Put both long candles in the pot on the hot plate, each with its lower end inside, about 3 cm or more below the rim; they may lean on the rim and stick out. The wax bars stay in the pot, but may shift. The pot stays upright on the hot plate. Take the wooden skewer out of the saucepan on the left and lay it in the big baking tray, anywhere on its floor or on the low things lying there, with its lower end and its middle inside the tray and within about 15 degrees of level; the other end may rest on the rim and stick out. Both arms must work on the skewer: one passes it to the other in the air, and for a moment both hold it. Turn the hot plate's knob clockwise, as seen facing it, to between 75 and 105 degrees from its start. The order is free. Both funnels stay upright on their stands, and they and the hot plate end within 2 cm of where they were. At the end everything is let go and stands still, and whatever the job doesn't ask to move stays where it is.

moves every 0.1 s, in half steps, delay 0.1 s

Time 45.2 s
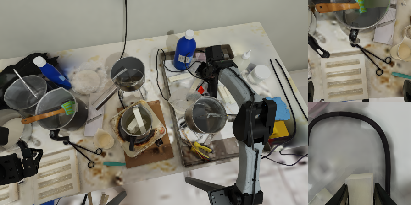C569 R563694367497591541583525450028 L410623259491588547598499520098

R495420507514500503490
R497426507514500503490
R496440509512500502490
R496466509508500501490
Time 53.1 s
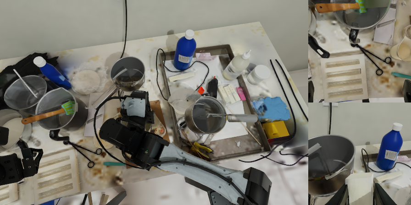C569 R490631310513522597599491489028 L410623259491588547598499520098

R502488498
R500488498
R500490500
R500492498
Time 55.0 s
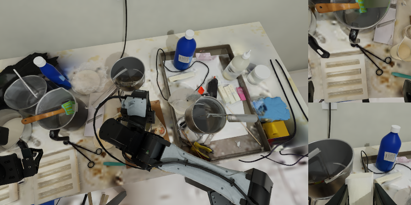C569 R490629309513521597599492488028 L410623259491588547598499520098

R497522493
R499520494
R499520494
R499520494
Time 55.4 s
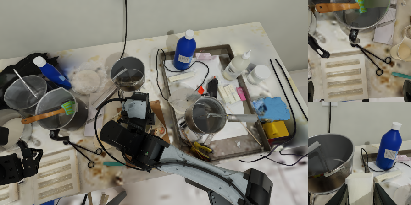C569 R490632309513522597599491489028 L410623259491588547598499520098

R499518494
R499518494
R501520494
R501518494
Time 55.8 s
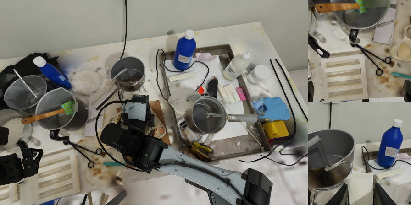C569 R490634308513522597599491489028 L410623259491588547598499520098

R503518494
R501518494
R503518494
R503518494
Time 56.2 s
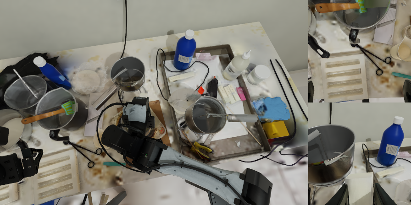C569 R490637307512522597599491489028 L410623259491588547598499520098

R503520494
R503518494
R501518494
R503520494
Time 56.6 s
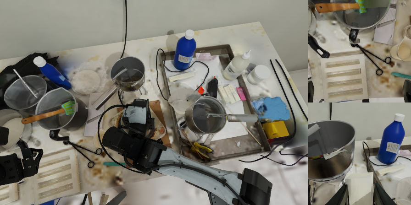C569 R490639306512522597599492490028 L410623259491588547598499520098

R503520494
R503524494
R503522494
R503522494
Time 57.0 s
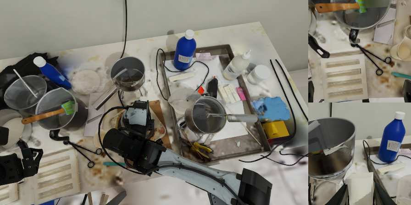C569 R490641305512522597599492490028 L410623259491588547598499520098

R503526494
R503528494
R503526494
R501528494
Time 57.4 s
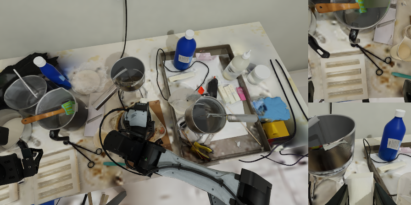C569 R490642305512522597599493490028 L410623259491588547598499520098

R501530494
R501532494
R501536492501502494490
R503540493500502492490
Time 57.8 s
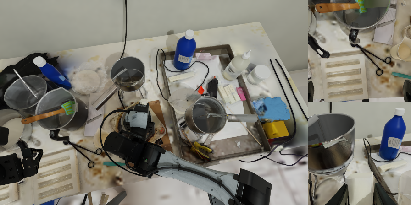C569 R490643304512522597599495489028 L410623259491588547598499520098

R501540492500502492490
R501542492500502492490
R501546492498502489490
R501546492498502489490
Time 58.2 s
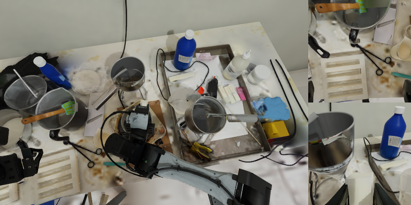C569 R490645303511521597599497489028 L410623259491588547598499520098

R501550492498502487490
R502554490498502487490
R501556492497500485490
R500500500500500500490
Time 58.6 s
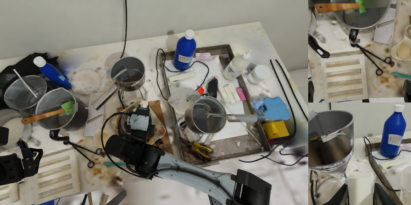C569 R490646303511521597599498489028 L410623259491588547598499520098

R500500500
hold
hold
R500500500500500500520
R500500500500500500520
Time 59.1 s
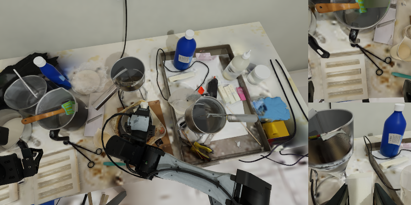C569 R490646303511521597599499489028 L410623259491588547598499520098

R500500500500500500519
hold
hold
hold
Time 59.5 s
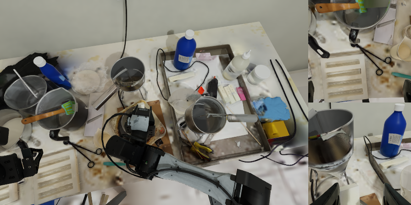C569 R490646303511521597599499489047 L410623259491588547598499520098

R497486483
R496470467
R500452465497502504500
R509442473494504509500
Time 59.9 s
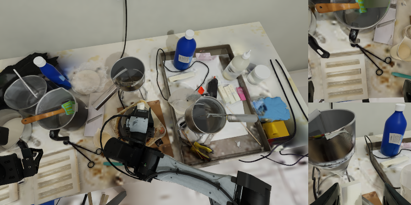C569 R489644300510521597599499490047 L410623259491588547598499520098

R529436508486510518493
R541440530479512523493
R549454554472512527489
R555468565466510530493
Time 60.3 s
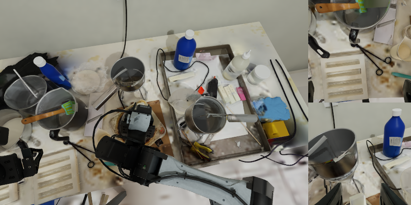C569 R490630301511526596598512486039 L410623259491588547598499520098

R554494569464508530492
R548512568462506529495
R533526551467502522500
R525540550470502521495
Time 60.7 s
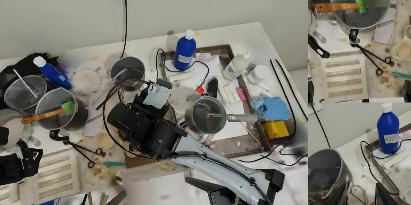C569 R499623313512540591593527476030 L410623259491588547598499520098

R522554555470502519495
R523558561470502521500
R525566572470504521500
R524576576468504520500
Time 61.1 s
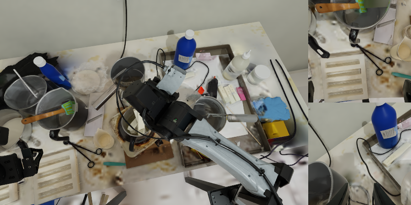C569 R506624323510551586588536469026 L410623259491588547598499520098

R518582575468502520500
R505572550473500513500
R505572548475500516492
R510572553474500519492
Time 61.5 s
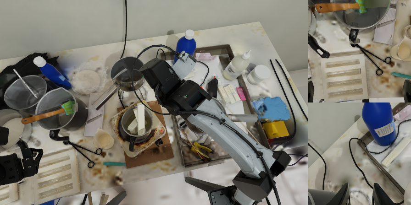C569 R513629334508560580582542460024 L410623259491588547598499520098

R513576559473502523500
R524584568471506525500
R524592566468506527500
R513588551471502525500
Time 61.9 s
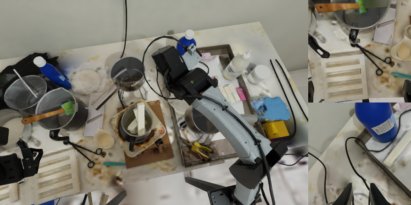C569 R518635343504567574574548453019 L410623259491588547598499520098

R511594547470502529493
R511596547469504533493
R507586540474502530500
R511594541474504532500
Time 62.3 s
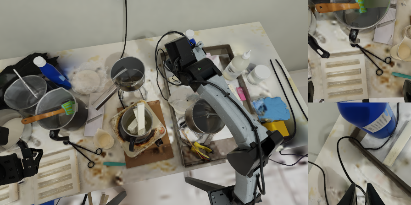C569 R523643351497575566565552444013 L410623259491588547598499520098

R509600538475504536500
R500592531478504530500
R506608534476504532500
R506618534475506536500
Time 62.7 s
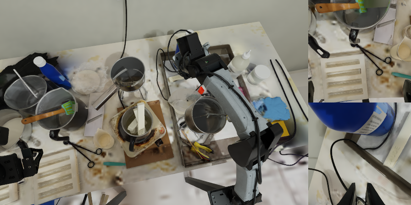C569 R527650357488579560553556437013 L410623259491588547598499520098

R503608527478504530500
R509612530475506534494
R508610532476506538494
R503598527480504533500
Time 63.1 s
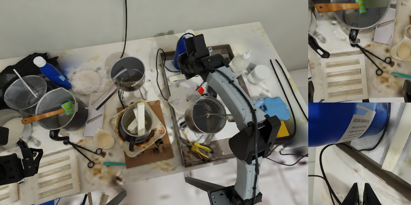C569 R531660361479581554541558430006 L410623259491588547598499520098

R509608526477504534500
R509612528477506536500
R502600521478502530500
R501606516481502525496
